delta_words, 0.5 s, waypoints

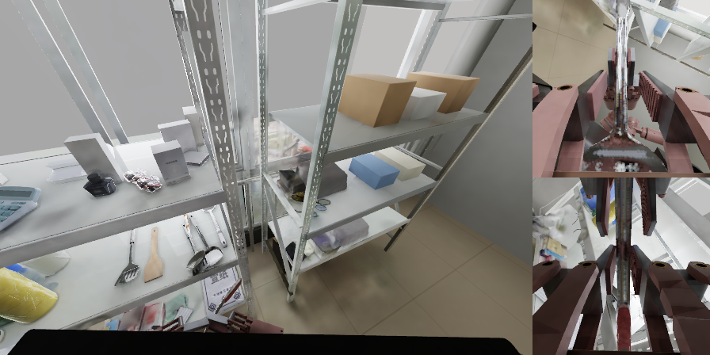R -144 613 150, -96 3 29, 13 -84 52, 15. L -164 593 127, 85 36 38, 13 -85 51, 35. Base. Camera 811, 0 61 79, 100 0 0

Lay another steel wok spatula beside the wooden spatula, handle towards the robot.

R right 0 tipaway 9 ccw 1 tipright 2 close 15 L left 20 down 1 away 7 tipaway 0 open 1 B500500500
